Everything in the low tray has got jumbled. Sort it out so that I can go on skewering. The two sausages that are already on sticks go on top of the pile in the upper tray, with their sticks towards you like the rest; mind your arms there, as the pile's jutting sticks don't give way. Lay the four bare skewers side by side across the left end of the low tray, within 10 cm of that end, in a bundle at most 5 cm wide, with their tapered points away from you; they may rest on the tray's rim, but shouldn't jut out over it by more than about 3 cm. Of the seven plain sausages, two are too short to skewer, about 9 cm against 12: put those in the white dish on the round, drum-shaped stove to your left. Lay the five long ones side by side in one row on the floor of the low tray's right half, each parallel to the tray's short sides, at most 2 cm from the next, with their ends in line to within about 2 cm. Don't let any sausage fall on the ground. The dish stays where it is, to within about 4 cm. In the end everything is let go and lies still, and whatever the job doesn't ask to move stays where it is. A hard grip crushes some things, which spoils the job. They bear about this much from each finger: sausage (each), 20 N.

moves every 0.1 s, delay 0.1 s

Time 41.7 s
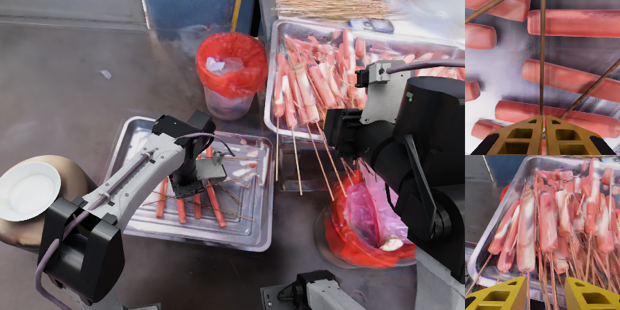C562 R551591321492552585600502509026 L481674317500600498534498406000

R500497499 L498488504
R500498499 L498491504
R500498499 L498493504
R500498499 L498493503
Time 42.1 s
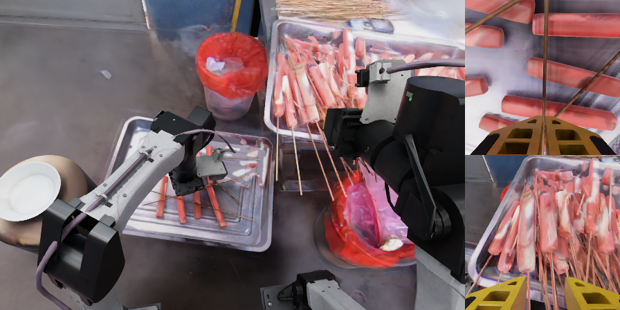C562 R551591321492552585600502508026 L482672318500600498534499406000

R500498499 L498493503
L498493503
L499494503
L499495502
L499496501
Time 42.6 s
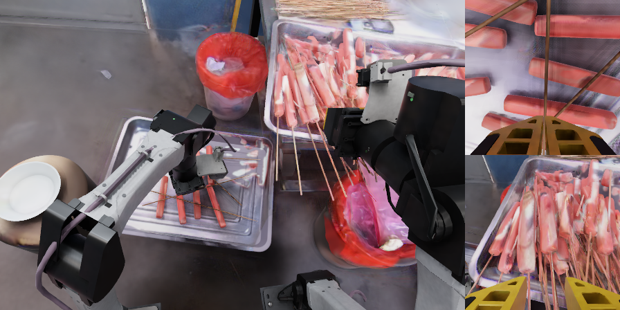C562 R551590320492552585600502508026 L482671318500600499534499406000

L499497500
L499497500
L499497500
L499498500
L499498501
L499498500
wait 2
